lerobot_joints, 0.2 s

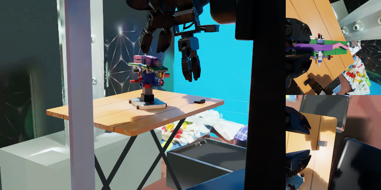R joints -91 -38 120 -97 29 -47 52, 313 -164 93, -18 -5 -98, -36 93 2, 44. L joints -59 47 -87 -141 114 14 84, 321 36 214, 51 -17 -84, -28 -96 2, 35. Camera -696 858 311, 78 -60 -20, -61 -79 0
{"right_j1.pos": -90.8, "right_j2.pos": -38.3, "right_j3.pos": 119.5, "right_j4.pos": -96.5, "right_j5.pos": 29.3, "right_j6.pos": -46.8, "right_j7.pos": 52.0, "right_grip.pos": 53, "left_j1.pos": -59.1, "left_j2.pos": 47.4, "left_j3.pos": -86.6, "left_j4.pos": -141.1, "left_j5.pos": 113.5, "left_j6.pos": 13.6, "left_j7.pos": 83.9, "left_grip.pos": 43}

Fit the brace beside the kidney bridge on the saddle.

{"right_j1.pos": -89.0, "right_j2.pos": -37.8, "right_j3.pos": 119.2, "right_j4.pos": -95.0, "right_j5.pos": 27.8, "right_j6.pos": -45.5, "right_j7.pos": 53.4, "right_grip.pos": 54, "left_j1.pos": -59.1, "left_j2.pos": 47.4, "left_j3.pos": -86.7, "left_j4.pos": -141.1, "left_j5.pos": 113.6, "left_j6.pos": 13.6, "left_j7.pos": 83.9, "left_grip.pos": 44}
